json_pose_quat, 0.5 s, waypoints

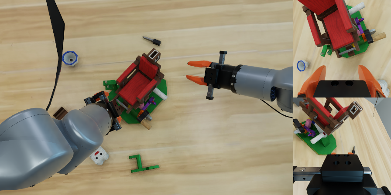R 391 -131 147, 47 67 -58, 85 -16 50, 26. L 305 73 170, 44 -13 -89, -85 -37 -37, 54. Camera 138 1 756, 30 -2 -95, -8 -100 0
{"right": {"position": [0.391, -0.131, 0.147], "rotation": [0.068, -0.610, -0.644, -0.456], "gripper": 0.026}, "left": {"position": [0.305, 0.073, 0.170], "rotation": [0.074, -0.795, 0.558, -0.227], "gripper": 0.054}}

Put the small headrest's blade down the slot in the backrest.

{"right": {"position": [0.531, -0.089, 0.056], "rotation": [0.207, -0.755, -0.468, -0.410]}, "left": {"position": [0.293, 0.170, 0.126], "rotation": [0.242, -0.643, 0.714, -0.133]}}
